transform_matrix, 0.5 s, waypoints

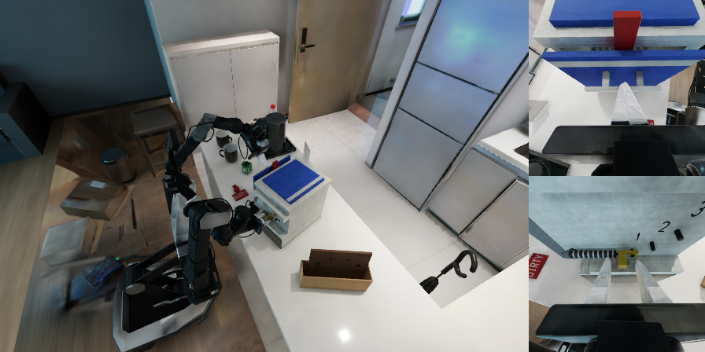R 340 -208 123, 86 28 -43, 31 -95 0, 40. L 434 10 243, 26 -78 -57, -95 -31 0, 0. Camera 87 -825 1055, 27 66 -70, 93 -38 0
right matrix: 0.406 0.314 0.858 0.340 0.137 -0.949 0.282 -0.208 0.903 0.003 -0.429 0.123; gripper: 0.040
left matrix: 0.177 -0.949 0.259 0.434 -0.543 -0.314 -0.779 0.010 0.821 -0.003 -0.571 0.243; gripper: 0.000

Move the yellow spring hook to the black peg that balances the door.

right matrix: 0.404 0.325 0.855 0.345 0.149 -0.946 0.289 -0.206 0.903 0.011 -0.430 0.119; gripper: 0.000
left matrix: 0.178 -0.949 0.260 0.433 -0.539 -0.315 -0.781 0.010 0.823 -0.001 -0.568 0.242
